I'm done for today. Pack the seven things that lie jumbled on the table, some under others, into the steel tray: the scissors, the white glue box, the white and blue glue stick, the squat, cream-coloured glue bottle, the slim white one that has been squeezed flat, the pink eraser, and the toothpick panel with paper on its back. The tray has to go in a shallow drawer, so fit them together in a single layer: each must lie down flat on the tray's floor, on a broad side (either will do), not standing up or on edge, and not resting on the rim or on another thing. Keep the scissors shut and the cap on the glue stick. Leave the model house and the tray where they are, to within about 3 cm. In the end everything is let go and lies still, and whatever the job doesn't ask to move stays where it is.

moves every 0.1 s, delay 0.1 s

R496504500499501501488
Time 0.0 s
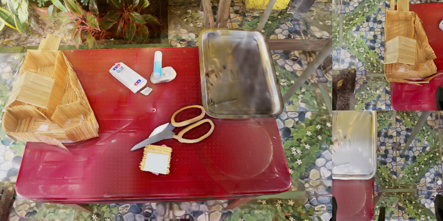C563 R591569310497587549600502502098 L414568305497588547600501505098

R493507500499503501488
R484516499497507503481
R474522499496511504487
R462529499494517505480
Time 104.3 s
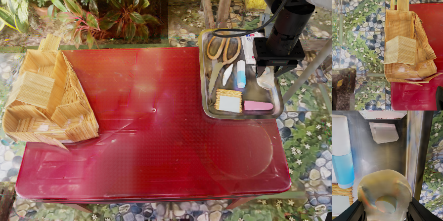C563 R569632337505599490600495495041 L414568305497588547600501505098

hold
R499509499
R498517498
R499523499
R499526502
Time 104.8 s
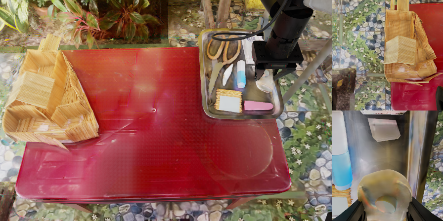C563 R569636335505599489600495495041 L414568305497588547600501505098

R498522505
R498520506
R498517505
R498516503
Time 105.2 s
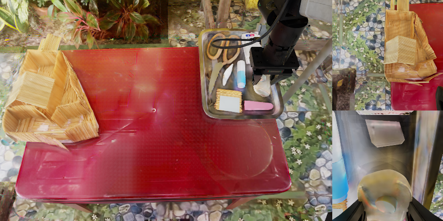C563 R569639336504600492600495495041 L414568305497588547600501505098

R499516500
R499515499
R499514499
R499513499
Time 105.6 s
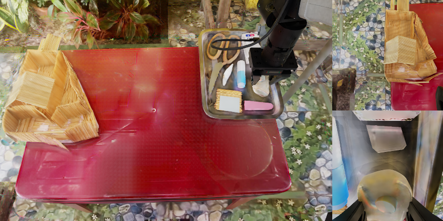C563 R569640337504600492600496495041 L414568305497588547600501505098

R499512499
R499512499
R499512498497500500490
R499511499
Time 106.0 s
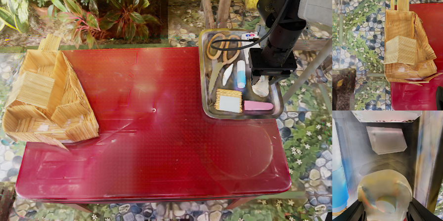C563 R569642337504600491600495495041 L414568305497588547600501505098

R499506500
hold
hold
R499499501500500500514
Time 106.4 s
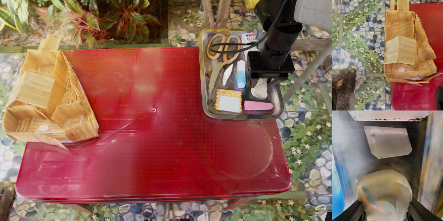C563 R568643336504599490600495495041 L414568305497588547600501505098

R499499501500500500507
hold
hold
hold
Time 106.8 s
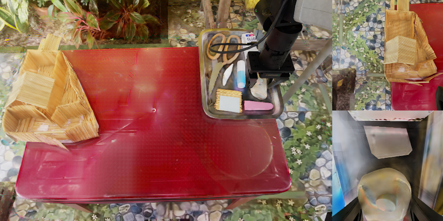C563 R568643336504599490600495495048 L414568305497588547600501505098

hold
hold
R500494499
R500488498
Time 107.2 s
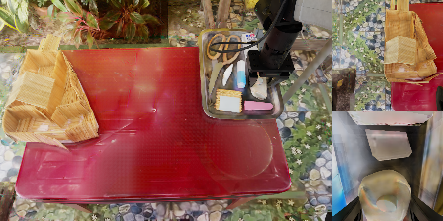C563 R568643337504599490600496495048 L414568305497588547600501505098

R500474498
R500462498
R499446498502500500500
R498435497503500500500
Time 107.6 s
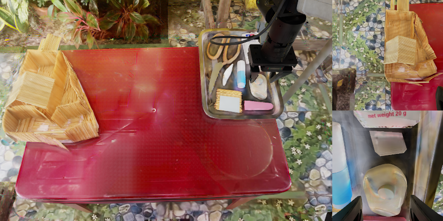C563 R568636339504599491600496495048 L414568305497588547600501505098

R494426496507499500500
R491418498512499500500
R486419499518499500512
R484422502522499501512
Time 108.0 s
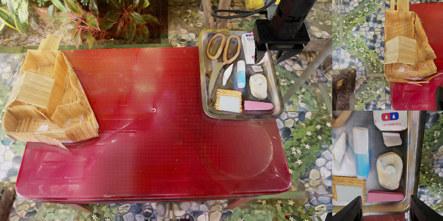C563 R564615341502600501600498496053 L414568305497588547600501505098

R483433505525499500520
R484440510528499500514
R488455513527500500520
R490467515525501500513
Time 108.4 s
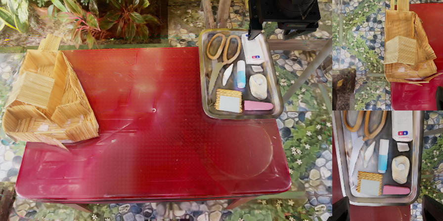C563 R557599341500598520600500499076 L414568305497588547600501505098

R495479515520502499519
R497485515517502499513
R500486513513502499507
R503485510511502500500
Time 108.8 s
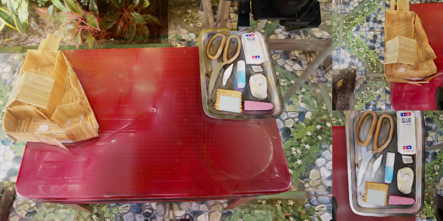C563 R554597344500595532600500499098 L414568305497588547600501505098

R504483508510502500500
R504483506509501500500
R504484504508501500500
R504486503507501500500
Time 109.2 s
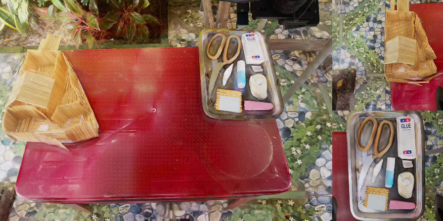C563 R554595345500593537600501499098 L414568305497588547600501505098

R503491503505501499500
R502498502
R501502502
R500503500
